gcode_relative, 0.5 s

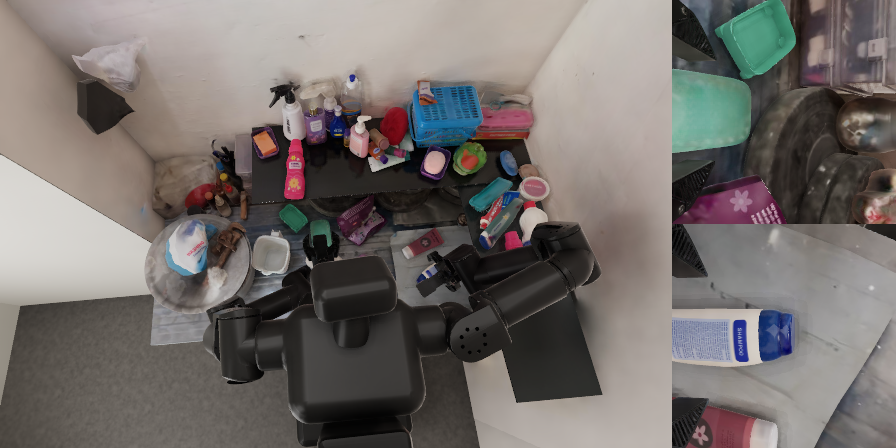R 223 -357 67, 18 -5 -98, 88 46 14, 99. L 411 65 42, 81 4 -58, 5 -100 0, 87. Camera -34 20 1391, 34 -1 -94, -8 -100 -2

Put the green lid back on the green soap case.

T1 G91 G1 X0.0 Y0.0 Z0.0 A0.0 B0.0 C0.0 S98.0
T2 G91 G1 X0.1 Y0.5 Z-19.5 A0.0 B0.0 C0.0 S83.3
